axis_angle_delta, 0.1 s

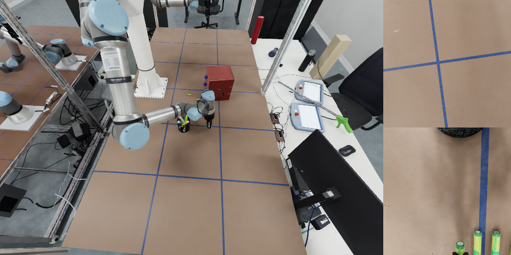R 515 -436 45, 12 -1 -99, 2 100 0, 9. L 479 746 289, 12 2 -99, -17 -99 -4, 88. Camera 431 -1133 1009, -4 58 -82, 100 6 0

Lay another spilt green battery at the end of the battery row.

right position: 0.0 0.2 -0.6; rotation: 0.72 -0.34 0.61 0.1; gripper: 0.0
